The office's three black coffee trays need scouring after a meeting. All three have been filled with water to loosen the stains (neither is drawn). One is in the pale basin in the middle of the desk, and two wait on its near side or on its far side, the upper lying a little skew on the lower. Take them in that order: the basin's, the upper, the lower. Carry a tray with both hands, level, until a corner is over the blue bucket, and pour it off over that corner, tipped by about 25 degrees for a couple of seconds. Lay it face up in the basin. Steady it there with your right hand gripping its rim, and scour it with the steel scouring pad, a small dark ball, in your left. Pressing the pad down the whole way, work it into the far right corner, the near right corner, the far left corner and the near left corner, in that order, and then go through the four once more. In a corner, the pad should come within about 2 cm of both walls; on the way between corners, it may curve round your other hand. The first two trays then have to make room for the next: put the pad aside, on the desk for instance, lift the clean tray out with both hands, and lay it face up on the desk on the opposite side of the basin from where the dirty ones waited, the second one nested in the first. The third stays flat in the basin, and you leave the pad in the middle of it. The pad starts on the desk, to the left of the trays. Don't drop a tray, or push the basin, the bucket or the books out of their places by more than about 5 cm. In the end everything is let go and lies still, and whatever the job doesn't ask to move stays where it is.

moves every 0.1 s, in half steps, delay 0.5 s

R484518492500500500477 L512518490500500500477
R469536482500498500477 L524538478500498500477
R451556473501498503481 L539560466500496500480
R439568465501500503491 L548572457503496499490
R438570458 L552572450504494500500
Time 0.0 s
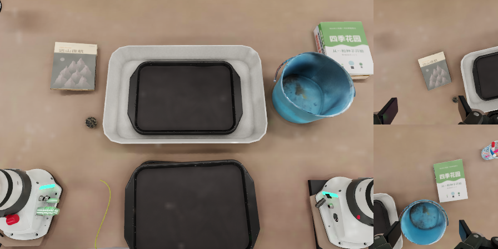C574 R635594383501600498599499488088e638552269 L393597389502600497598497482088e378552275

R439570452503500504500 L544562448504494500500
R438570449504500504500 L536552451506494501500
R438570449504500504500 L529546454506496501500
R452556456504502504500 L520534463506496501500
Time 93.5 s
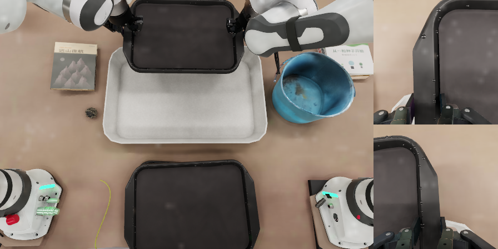C574 R550690390489596525599512499034e610566288 L452686389503598518600497503038e407563285

R498502595496494498490 L500540598492506503490
R499502597496494498490 L501542601492506503490
R498502599496492498490 L501542601490506502490
R497502583498492499490 L500542585490506502490
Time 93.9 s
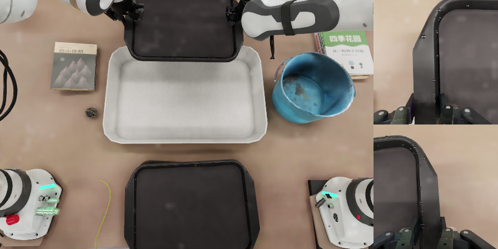C574 R550690402489596525599512498034e608571294 L452686401502598518600498503038e409568291

R499512584498492499490 L501554588492506503490
R498524586498492499490 L501566588492506503490
R497546574498492499490 L500588576490506502490
R497562561498492499490 L499606564491506500490
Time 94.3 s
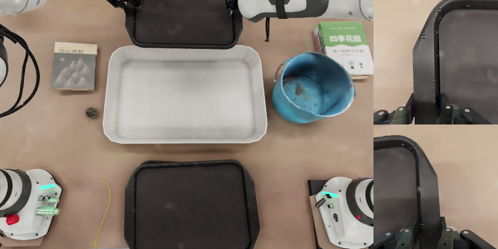C574 R550690415489596524599511498035e607579302 L452686414501598518600498503038e411576299

R496572540498492499490 L498618544491506500490
R497568525498492499490 L498614526493506501490
R496544516498492499490 L498592517493504501490
R496530512500492500490 L498578513496504500490
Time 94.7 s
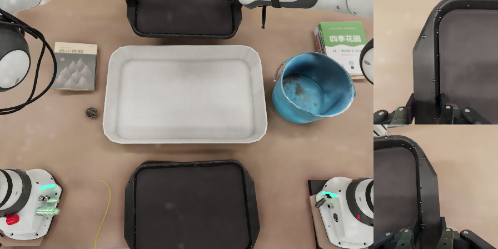C574 R550692427489596524599512498035e606589308 L452687425501598517600499503038e412585307

R495518511502492501490 L497568510496504500490
R496514509502492501490 L496566507496504498490
R494510508502492501490 L496562507496504498490
R494508508502492501490 L496562507
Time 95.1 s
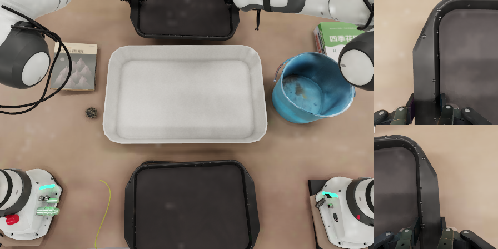C574 R550702432489597523599511498035e605599314 L452697431501599516600499503038e413595313

R495508506504492502490 L497560505
R495508506504492502490 L496560504
R496508504504492502490 L496562503
R494508504504492502490 L496562503
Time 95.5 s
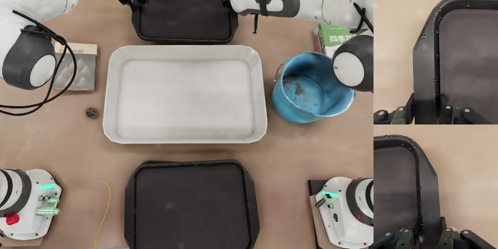C574 R550709432490597522599511498035e604603315 L453703431500599515600500503038e414599314

R494504504504492502490 L496556503
R494498504504492502490 L496552503
R496492504504492502490 L496546503
R496488504504492502490 L496544504
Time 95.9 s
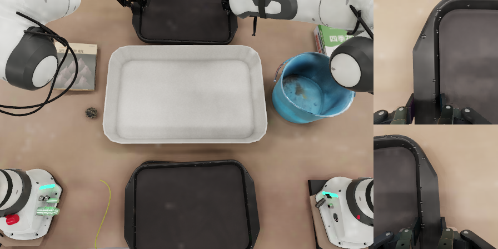C574 R550712432490597522599511498035e604605316 L453705431500599515600500503038e414601315

R496488504504492502490 L496542504
R496488504504492502490 L496542504
R494488504504492502490 L496540504
R494488504 L496534504
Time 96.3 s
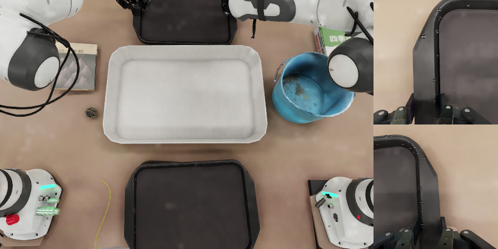C574 R550714431490597522599511498035e604606316 L453708431500599515600500503038e414602315

R495488502 L497524501
R497488501 L501512498
R498490499 L502502496
R498490499 L503496495
